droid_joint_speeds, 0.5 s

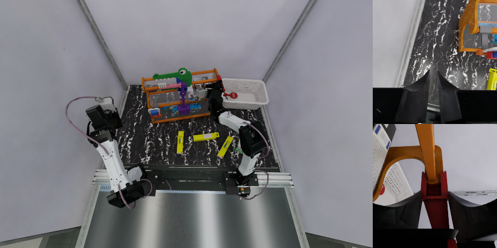R joints 28 106 71 36 32 -90, 523 -163 293, 100 -7 1, -1 0 100, 49. L joints 28 55 70 -51 12 9, 246 402 297, 80 19 -57, 23 -97 0, 14. Camera -152 17 975, 49 2 -87, 3 -100 -1

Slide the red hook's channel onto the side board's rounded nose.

[-0.02, 0.09, 0.12, -0.03, -0.02, 0.00, 0.93, 0.00, 0.00, 0.00, 0.00, 0.00, 0.00, 0.83]
